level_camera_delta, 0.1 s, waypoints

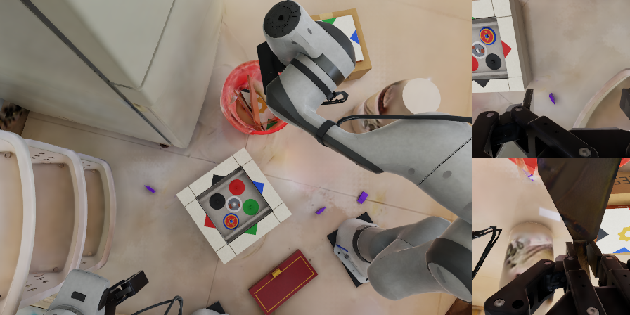R 254 791 326, 44 90 8, -15 -1 99, 18. L -205 699 -193, 12 99 7, -86 14 -48, 88. Camera 1100, 5 99 12, 100 -5 0

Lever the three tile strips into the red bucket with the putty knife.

R507481481493488513482 L500500500500499500500
